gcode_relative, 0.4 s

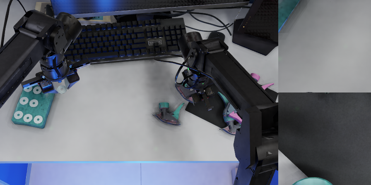R 390 -258 56, 9 -23 -97, -96 -27 -3, 31. L 363 130 132, -1 2 -100, 42 -91 -2, 25. Camera -8 -12 870, 43 -8 -90, -3 -100 7

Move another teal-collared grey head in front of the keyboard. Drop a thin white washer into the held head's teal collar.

T1 G91 G1 X-20.3 Y73.4 Z49.1 A-16.4 B-15.2 C33.2 S17.6
T2 G91 G1 X-10.6 Y-13.6 Z11.1 A-0.5 B0.1 C-4.1 S18.5
